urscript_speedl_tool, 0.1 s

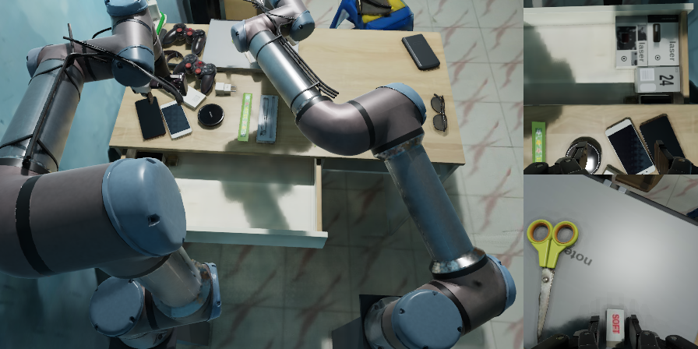R 17 948 966, -6 98 16, 93 0 36, 34. L -274 784 619, 0 100 1, -100 0 8, 72. Camera 997, -2 89 45, 100 2 0

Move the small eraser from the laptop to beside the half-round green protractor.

speedl(in_tool([0.000, 0.000, 0.000, 0.00, 0.00, 0.00]), a=5) # right
rq_move(157) # right
speedl(in_tool([0.000, 0.000, 0.000, 0.00, 0.00, 0.00]), a=5) # left
rq_move(44) # left
